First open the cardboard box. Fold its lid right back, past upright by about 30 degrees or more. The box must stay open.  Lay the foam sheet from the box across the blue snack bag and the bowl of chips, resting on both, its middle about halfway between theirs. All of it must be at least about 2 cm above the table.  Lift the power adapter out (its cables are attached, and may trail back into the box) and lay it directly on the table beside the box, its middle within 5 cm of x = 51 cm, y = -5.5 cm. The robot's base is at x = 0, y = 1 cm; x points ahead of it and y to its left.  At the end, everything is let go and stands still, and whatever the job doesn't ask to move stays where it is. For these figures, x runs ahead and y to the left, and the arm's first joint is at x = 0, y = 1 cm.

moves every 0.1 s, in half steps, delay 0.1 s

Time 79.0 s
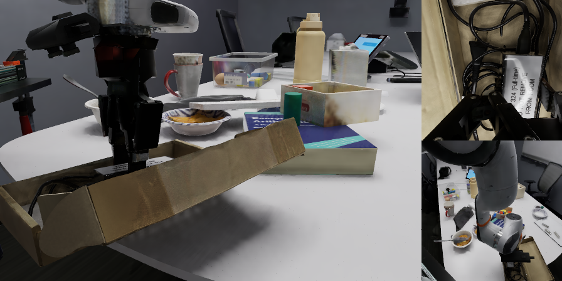C517 R474545358498599487440509579046e426382386

R488502508
R489500507
R489500507
R491500505
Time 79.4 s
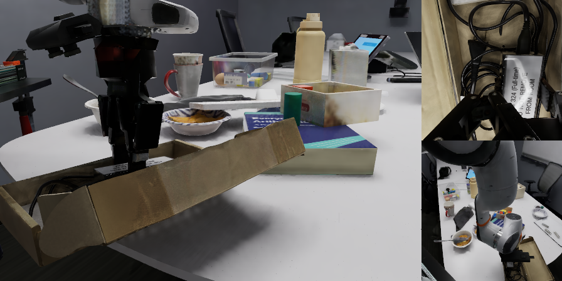C517 R474545359498599488439509579046e426383386

R491500505
R491500505
R493500502
R497496497
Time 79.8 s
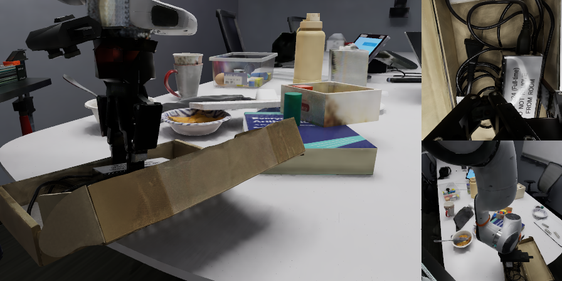C517 R473546360497599488439508579046e426383387

R498496496
R498496496
R498496496
R500496497
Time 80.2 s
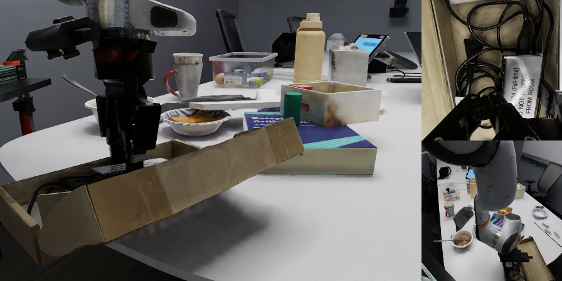C517 R473546360497599488439507579046e426383387

R500496497
R500496497
R500496497
R500496497
R500496497
R501500496503500503490
R501504496506500505490
R502508494505500504490
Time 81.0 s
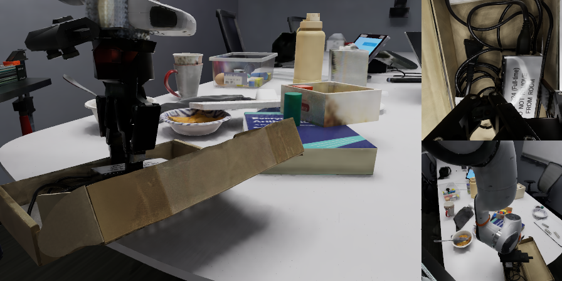C517 R472546360496599489439507579045e426383386

R508512494
R508510494502500501514
R508510494
R508510494
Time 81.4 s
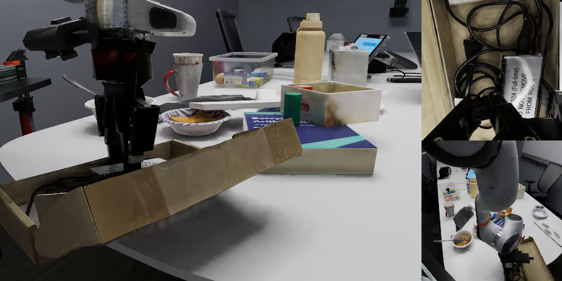C517 R472546360495599490439505579049e425382385

R512510495502500501496
R517508498500498500490
R521506499501498498492
R524504496
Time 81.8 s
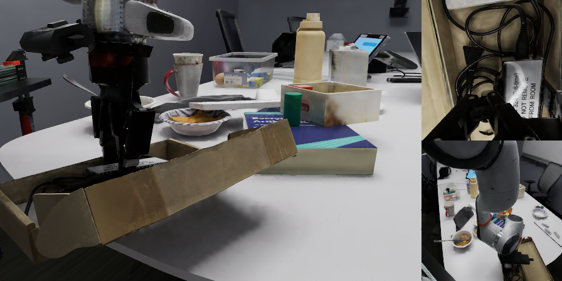C517 R470547360493599491439503579049e425383384

R519502495
R512502495
R507500498
hold
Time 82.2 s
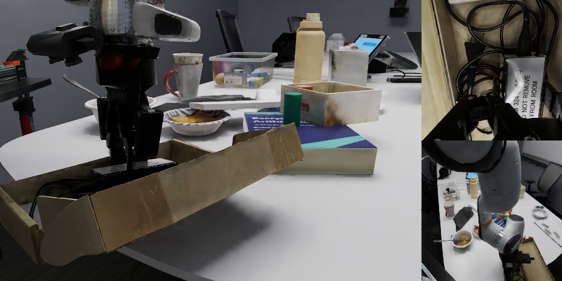C517 R473547359494599491439504579050e426384383

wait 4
R497504500
R497508500
R497512500
R498516499
R498514499
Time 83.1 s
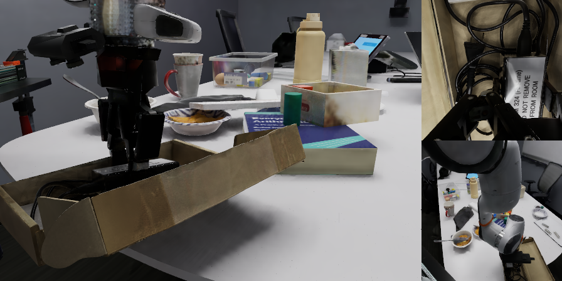C517 R473548359494599491439504579050e426384383

R498510499
R498508499
R498508499
R498508499
R498508499
R498506499
R498506499
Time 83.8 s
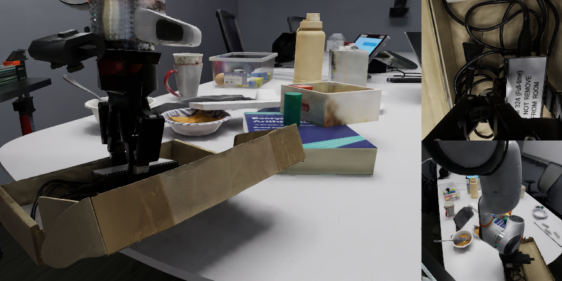C517 R473549359494599491439503579050e427385383

R498504499
hold
hold
hold
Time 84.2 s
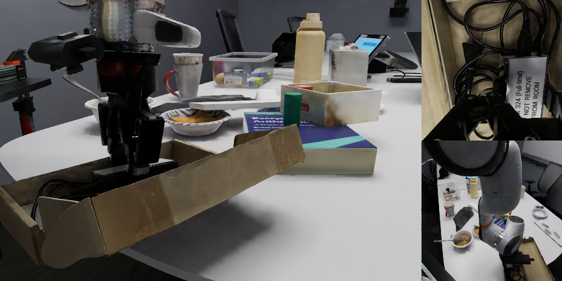C517 R473549359495599491439504579050e427385383

hold
R500500497491500495500
R501498496485500490500
R498498499486500491460
R496496505493502496460
R495498503496502499460
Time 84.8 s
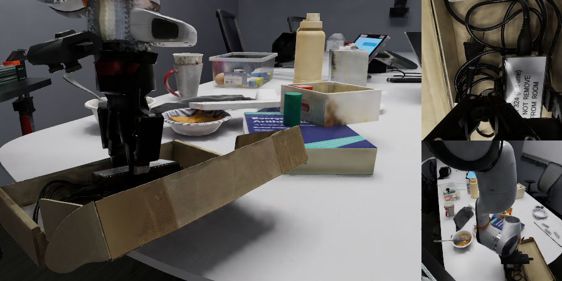C517 R474549358499599486438510578047e429386388

R493498502500504500460
R493498502500504500460
R493498502
R493498502
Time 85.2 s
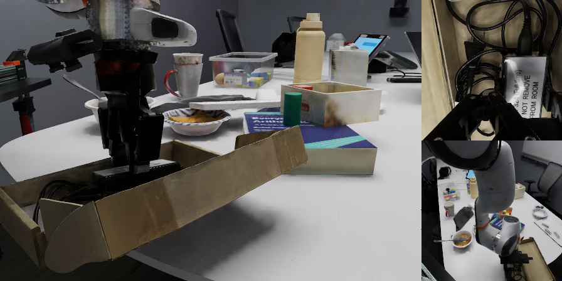C517 R474549358499599485438511578046e430386389

R493498502
R493498502
R495498503
R495498503
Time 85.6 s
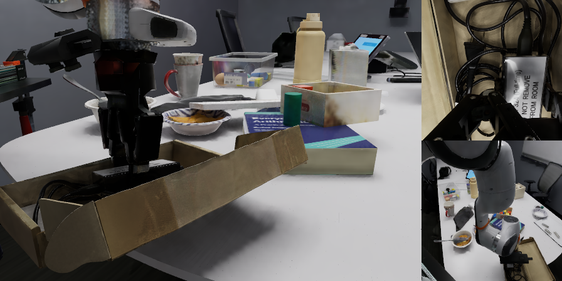C517 R474549358499599485439512579046e430386389

R495498503
R495498503
R495498503
R495498503
R495498503
R495498503
R495498503
R495498503
R496498502
hold
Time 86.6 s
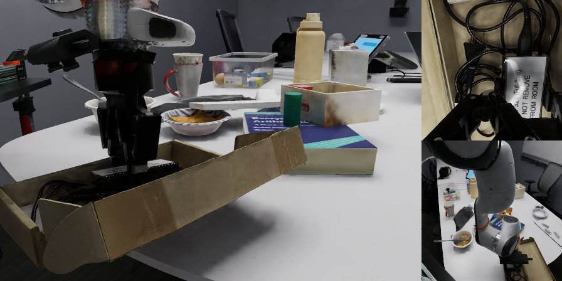C517 R473549358499599485439511579046e430386389

hold
hold
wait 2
R502488501
R502476501
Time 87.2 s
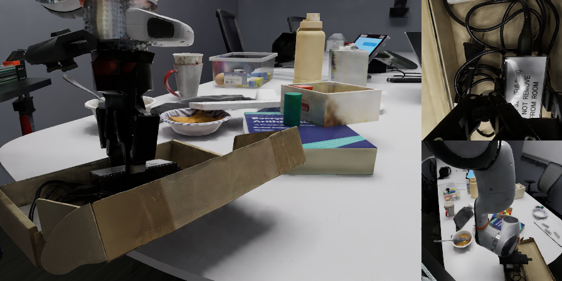C517 R473549358499599485440511579046e429386389

R503466500
R507456498
R509448495
R512444495
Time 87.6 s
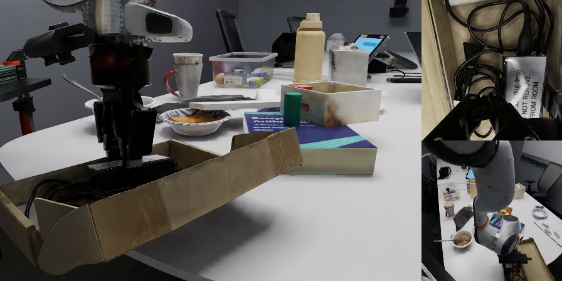C517 R471547359497599486440510579046e428383389

R514440493
R514440493
R515452491
R515464491
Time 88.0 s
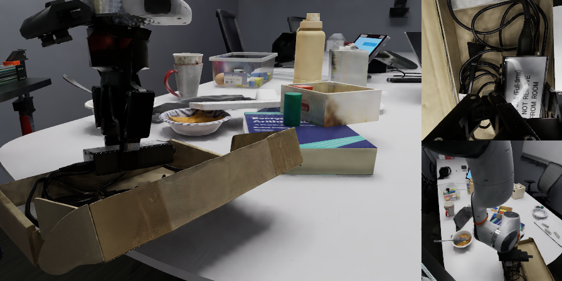C517 R471542359497599486440509580046e424379389

R515474491
R516480493
R516482493
R516484493
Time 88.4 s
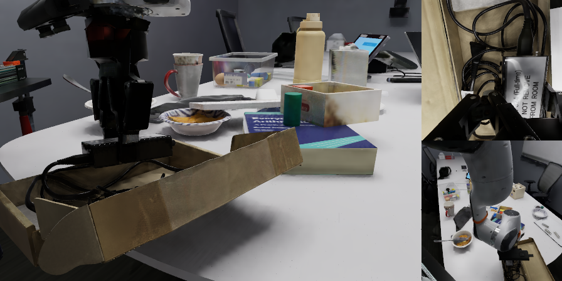C517 R471539359497599486440510579046e422377389

R512488495
R508494496
R504498498
hold
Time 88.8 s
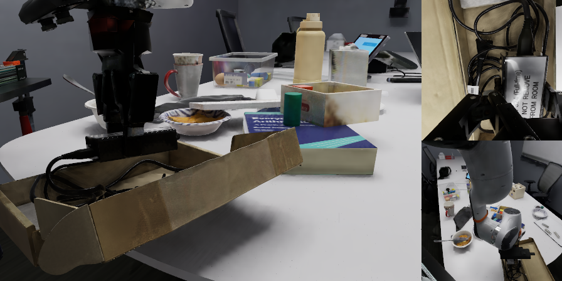C517 R473537359499599485439511578046e421376390

hold
hold
hold
hold
hold
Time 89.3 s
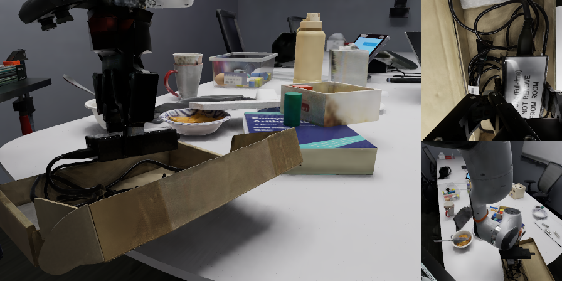C517 R473537358499599485439511579046e421376390

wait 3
R500478500
R500454500
R500430500
R499412502
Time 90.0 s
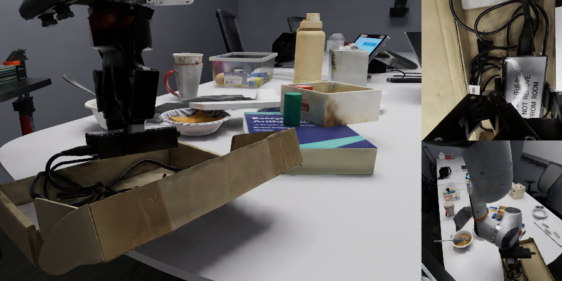C517 R473535358498599485439511579046e420375390

R493398502
R489394504
R486386504502498501490
R486384504503498503490
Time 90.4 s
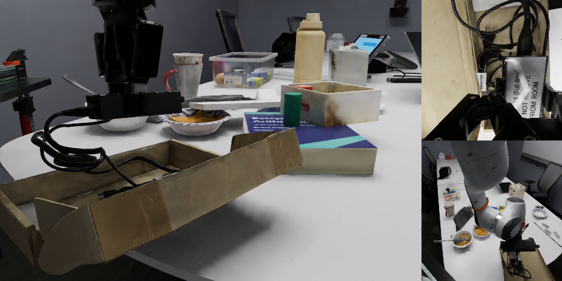C517 R475523358498599485439511579046e411367392

R486380504
R487378503504498501490
R486380501
R486380501503498500490
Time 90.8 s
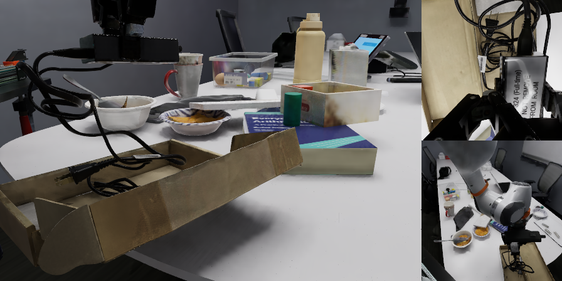C517 R474506359496599488438507578046e399360397

R487382503503498500490
R489384507502500501490
R492392525502500501490
R495398540502500501490
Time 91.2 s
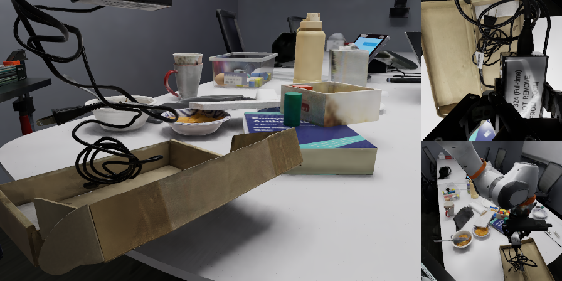C517 R472490360495599490438505578046e387355403

R499424561
R500446578503498500490
R500468562
R496484567
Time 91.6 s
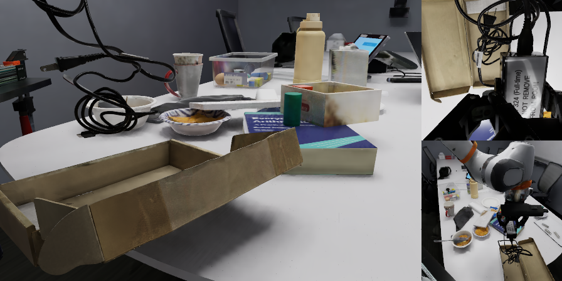C517 R472479369493599492436502577046e379353409

R495492571
R496494559498506499490
R496492561498506499490
R497490557497508497490
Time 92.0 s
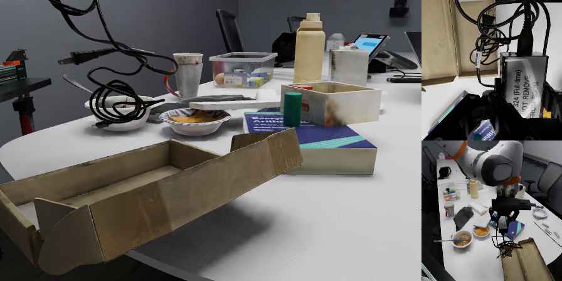C517 R471479380493599493435500576046e376353412

R498488556497508497490
R498488543497506497490
R499488536497506497490
R500490528497506497490
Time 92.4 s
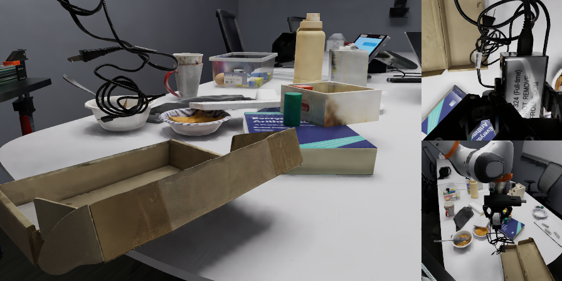C517 R471478389492599493435500576046e375353413

R501492524498508496490
R501492521498508496490
R502492520498508496490
R503490518497506497490
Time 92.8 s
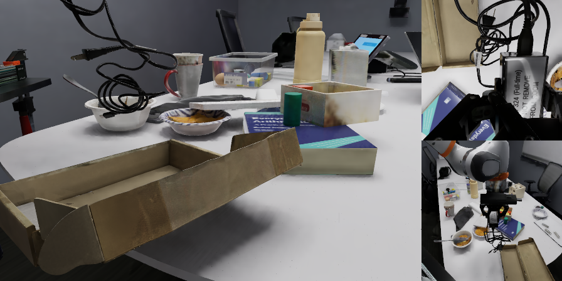C517 R470478393492599494435499576046e373353414

R503490518497506497490
R503490518497506497490
R504490511498506496490
R503490505498508496490
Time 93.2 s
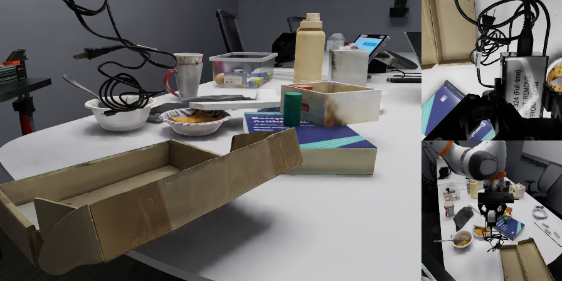C517 R470478396491599494435499576046e373353415

R504492501498508496490
R504492498497506497490
R504492498497506497490
R504492498497506497490
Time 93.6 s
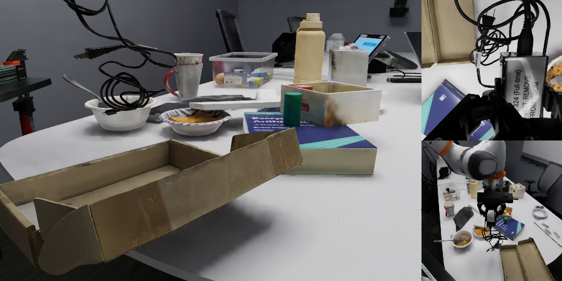C517 R470478397491599494435499576046e373353415

R504492498497506497490
R504494498
R503496497
hold
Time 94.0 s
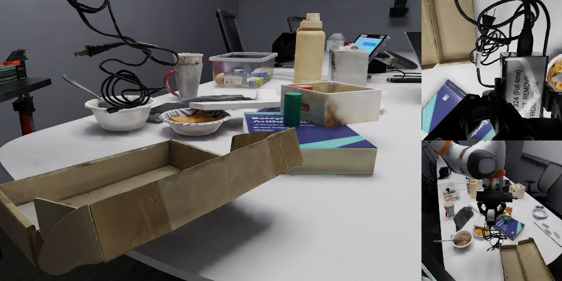C517 R470477397492600494437500578046e372353415

hold
hold
hold
hold
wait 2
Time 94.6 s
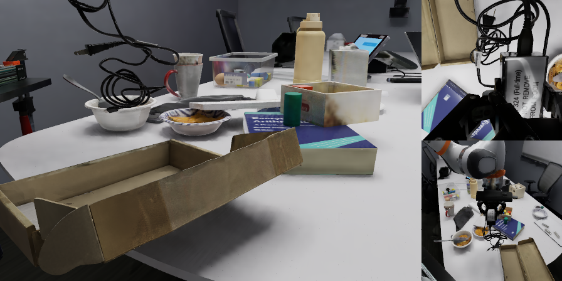C517 R470477396493600494437500578046e372352415

hold
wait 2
R499532502500510500490
R497560503501522498490
R499588504501530498490
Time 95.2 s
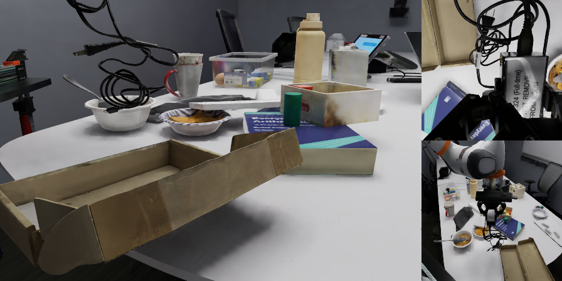C517 R470478396492599493439501579046e373353415

R502606504503534500490
R503596503503530500490
R510596500504532498490
R516596500504534498490
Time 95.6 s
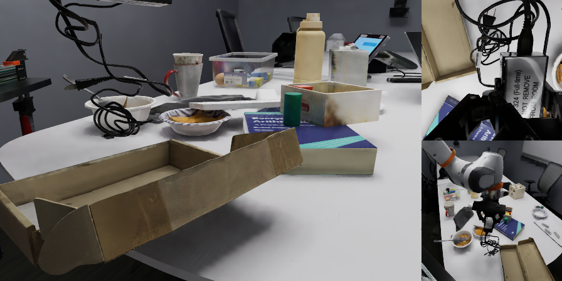C517 R468490397491599495453500588046e380353413

R516582500503530497490
R526586503501520498490
R535590505501512498490
R535574505501508498490
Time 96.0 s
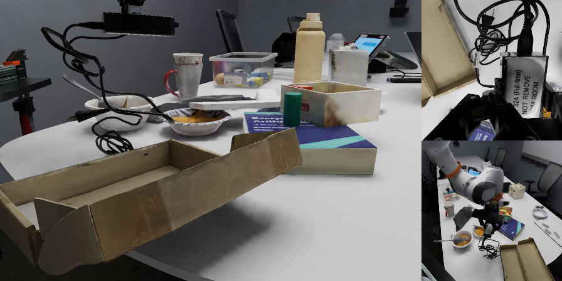C517 R469502397491600497465500594046e390356409

R547576505
R557580506
R554568503
R557576503
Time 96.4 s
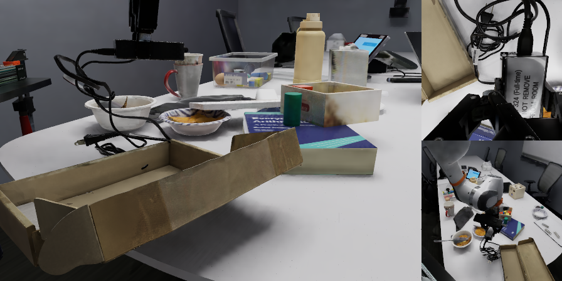C517 R473512399491600496467500594046e400360404

R561584504
R554572503
R560574508
R566574511
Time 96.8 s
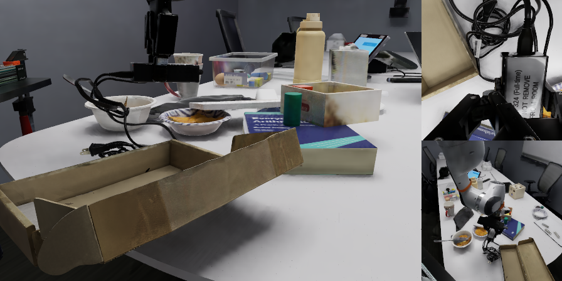C517 R479521399491600497467500594046e411365401

R557560506
R559558507
R557552506
R556548507
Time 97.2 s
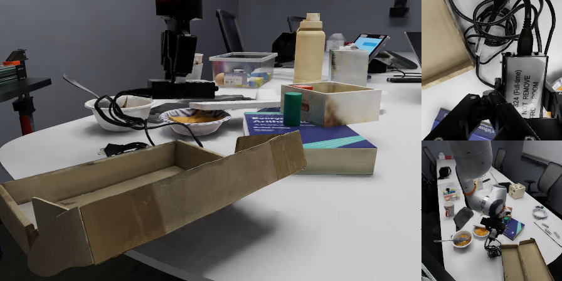C517 R485527401490600497467499594046e419371400

R546540504
R539538503
R533536501
R531534500
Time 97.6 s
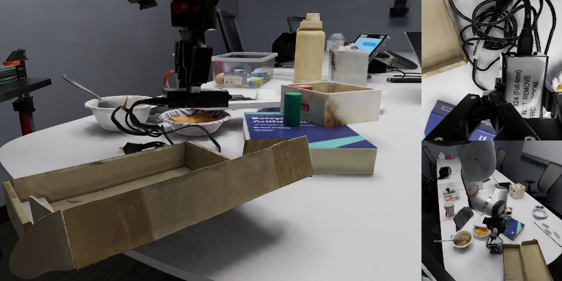C517 R491531403491600498467499595046e423375399

R528532500
R527530499
R524528499
R524528499
